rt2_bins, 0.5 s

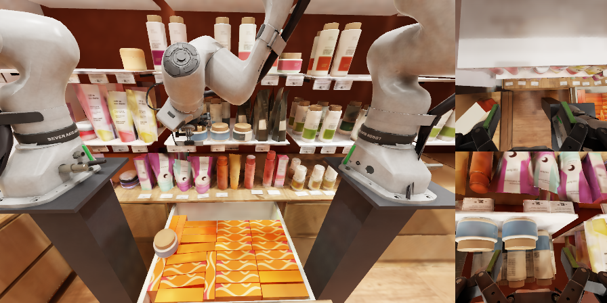R 170 123 639, 74 14 -66, -18 98 1, 91. L 137 683 956, 49 -1 -87, 1 -100 2, 91. Camera -427 -3 851, 89 -3 -46, -2 -100 1

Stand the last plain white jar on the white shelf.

0 104 141 90 127 128 152 1 128 128 128 128 128 128 0
